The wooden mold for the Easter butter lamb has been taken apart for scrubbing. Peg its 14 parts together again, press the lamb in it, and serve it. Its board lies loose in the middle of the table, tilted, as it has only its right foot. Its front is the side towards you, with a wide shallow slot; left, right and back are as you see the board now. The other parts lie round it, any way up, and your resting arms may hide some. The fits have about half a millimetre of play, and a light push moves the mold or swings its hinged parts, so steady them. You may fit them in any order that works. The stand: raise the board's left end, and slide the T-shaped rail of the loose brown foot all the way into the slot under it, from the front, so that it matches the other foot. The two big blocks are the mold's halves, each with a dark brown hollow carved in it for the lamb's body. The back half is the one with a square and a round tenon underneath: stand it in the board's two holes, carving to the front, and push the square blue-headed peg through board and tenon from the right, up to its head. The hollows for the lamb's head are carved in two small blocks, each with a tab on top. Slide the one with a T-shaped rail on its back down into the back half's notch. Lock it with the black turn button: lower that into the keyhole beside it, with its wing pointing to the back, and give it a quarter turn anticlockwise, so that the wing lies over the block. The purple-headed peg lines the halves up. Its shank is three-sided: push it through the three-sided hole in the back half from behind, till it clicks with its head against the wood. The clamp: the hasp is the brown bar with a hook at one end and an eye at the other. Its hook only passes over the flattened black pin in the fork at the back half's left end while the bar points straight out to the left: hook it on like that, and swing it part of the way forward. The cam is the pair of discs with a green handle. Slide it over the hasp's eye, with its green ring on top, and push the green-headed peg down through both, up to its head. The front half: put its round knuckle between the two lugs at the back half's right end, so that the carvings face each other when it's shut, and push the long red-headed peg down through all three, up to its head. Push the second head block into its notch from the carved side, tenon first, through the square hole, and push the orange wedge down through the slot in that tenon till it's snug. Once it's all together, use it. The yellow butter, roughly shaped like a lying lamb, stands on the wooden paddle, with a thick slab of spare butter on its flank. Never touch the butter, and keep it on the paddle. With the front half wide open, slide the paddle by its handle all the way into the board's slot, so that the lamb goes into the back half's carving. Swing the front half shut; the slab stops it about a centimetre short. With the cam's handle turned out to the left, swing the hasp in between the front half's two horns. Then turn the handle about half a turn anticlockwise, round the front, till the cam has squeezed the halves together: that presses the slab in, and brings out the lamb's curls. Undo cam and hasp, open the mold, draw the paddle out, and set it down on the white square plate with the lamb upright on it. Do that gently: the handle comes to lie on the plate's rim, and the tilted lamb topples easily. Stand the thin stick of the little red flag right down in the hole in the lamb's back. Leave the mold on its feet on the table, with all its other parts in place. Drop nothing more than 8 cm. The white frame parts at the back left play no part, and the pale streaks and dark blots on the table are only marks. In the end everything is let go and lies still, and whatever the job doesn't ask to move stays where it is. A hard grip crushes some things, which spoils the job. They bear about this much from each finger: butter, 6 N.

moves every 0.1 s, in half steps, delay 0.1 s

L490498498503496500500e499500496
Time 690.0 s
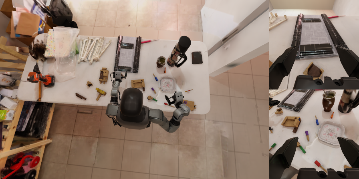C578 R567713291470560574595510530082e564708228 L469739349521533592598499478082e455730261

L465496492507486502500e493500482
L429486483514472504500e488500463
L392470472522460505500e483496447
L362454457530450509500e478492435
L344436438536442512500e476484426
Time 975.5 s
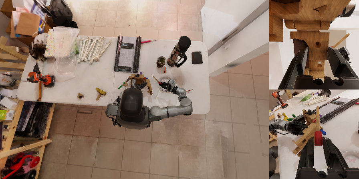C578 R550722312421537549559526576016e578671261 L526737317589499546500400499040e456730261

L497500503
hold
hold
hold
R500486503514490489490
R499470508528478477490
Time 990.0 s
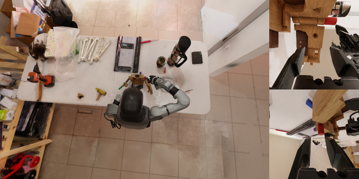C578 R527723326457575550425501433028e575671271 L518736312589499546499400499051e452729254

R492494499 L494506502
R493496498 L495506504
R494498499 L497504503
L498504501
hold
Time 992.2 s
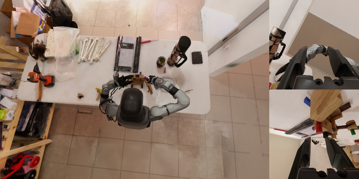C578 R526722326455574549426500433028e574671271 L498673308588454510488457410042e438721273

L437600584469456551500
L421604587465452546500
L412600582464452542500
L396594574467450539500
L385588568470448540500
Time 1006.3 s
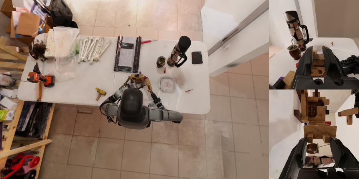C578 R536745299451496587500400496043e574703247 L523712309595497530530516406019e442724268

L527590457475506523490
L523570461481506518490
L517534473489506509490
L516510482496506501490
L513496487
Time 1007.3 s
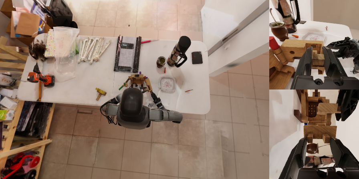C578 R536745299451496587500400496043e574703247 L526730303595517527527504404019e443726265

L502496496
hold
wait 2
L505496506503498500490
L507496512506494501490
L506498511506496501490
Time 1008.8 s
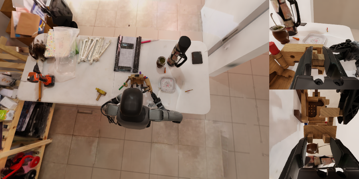C578 R536745299451496587500400496043e574703247 L528729304595516529528507404019e444726266

L504500502
L506500501
L504504502
L505504503
L507502502
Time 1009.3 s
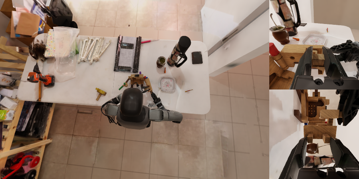C578 R536745299451496587500400496043e574703247 L529728304595515529528507404020e445726266

L507502502
L507504502
L508504504
L508504507
R500500500 L500500500
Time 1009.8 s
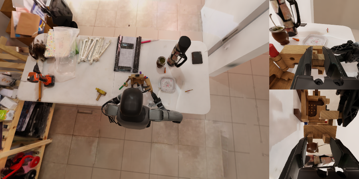C578 R537745299452496588500400496043e574703247 L530728305595515529528507404020e446727267

R500500500500500500490 L500500500
hold
hold
hold
hold
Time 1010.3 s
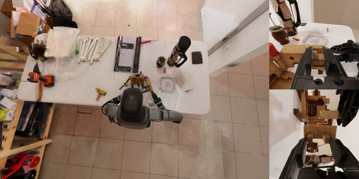C578 R537745299452496588500400496043e574703247 L530729304594516529528507404020e447727267

L496498498
L492500496
L489498496
L487498497500498497490
L490496500
L494496505
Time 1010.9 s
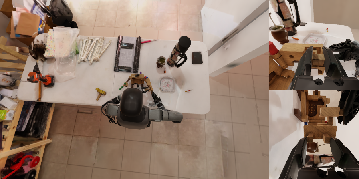C578 R537745299452496588499400496043e574703247 L529729303595516528528507404020e445726266

L497496505
L497498505
L497498505
L497498505
L498500504
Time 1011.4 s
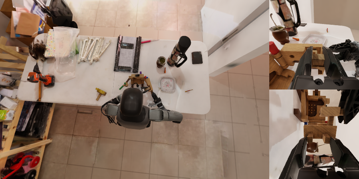C578 R537745299452496588499400496043e574703247 L529728303595515529528507404020e445726266

hold
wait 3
L500502503498502501490
hold
hold
hold
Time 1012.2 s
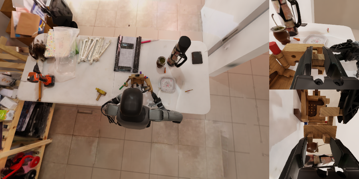C578 R537745299452496588499400496043e574703247 L528728304594515529529507404020e445726266

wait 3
L502500499
hold
L504500499
L507500499
L507502499
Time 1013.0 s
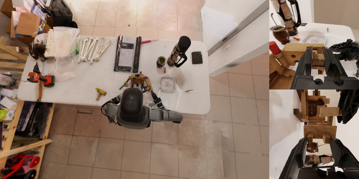C578 R537745299452496588499400496043e574703247 L529729304594515529528507404020e445726266

L509502498
L510502497
L510500497
L510502497
L510504497
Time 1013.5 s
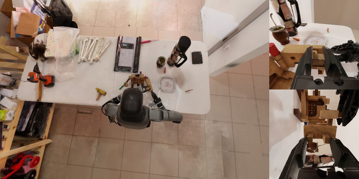C578 R537745299452496588499400496043e574703247 L530728305595515529528507404020e446727267

L510504497
L512504498
R500500500 L500500500
R500500500 L500500500
L500496497
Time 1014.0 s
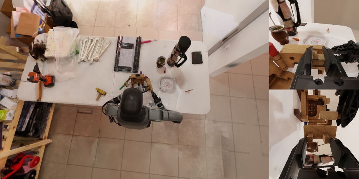C578 R538745300453496588499400496043e574703247 L531729305594516529528506404020e447727268

L502496499
L502494499
L502494499
L496494498
L492496496
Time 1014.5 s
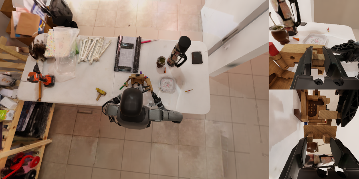C578 R538745300452496588500400496043e574703247 L530729305594516529528507404020e447727268

L491494495500498497490
L489492493
L493492495
L496494498
hold
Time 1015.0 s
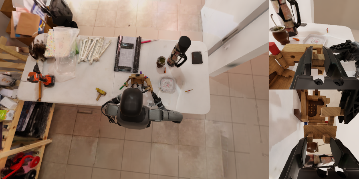C578 R538745300452496588500400496043e574703247 L529728304595515529528507404020e445726266

hold
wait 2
L499506498
L500512500
L500510500
L500508500
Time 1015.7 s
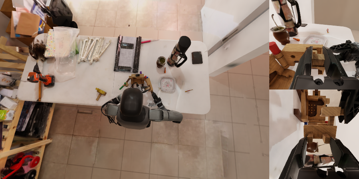C578 R538745300452496588500400496043e574703247 L529728304594514530529506405020e445726266

L500504497
L502504499
L502504499
L502504499
hold
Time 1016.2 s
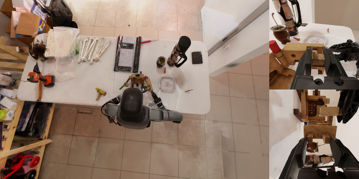C578 R538745300452496588500400496043e574703247 L529729305594514530529506405020e445726266

L502502496
hold
hold
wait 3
L501500502500502500490
L504500502
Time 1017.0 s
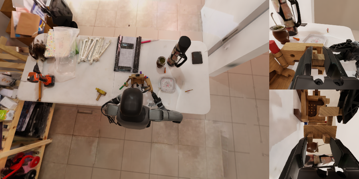C578 R538745300452496588500400496043e574703247 L529729304594515529529506404020e445726266

L505500503
L505498503
L507498502
L508498501
L508500501
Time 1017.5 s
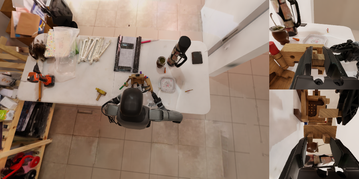C578 R538745300452496588500400496043e574703247 L530729305595514529528506404020e446727267

L508500504
L508502504
L508502504
L508500504
L508498504
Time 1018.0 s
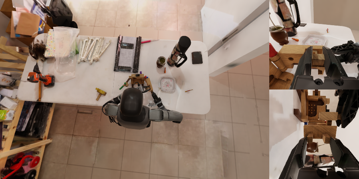C578 R538745300452496588500400496043e574703247 L531729305595514528528506404020e448727268

L508500504
L508500504
L508500504
L508500504
L508498504
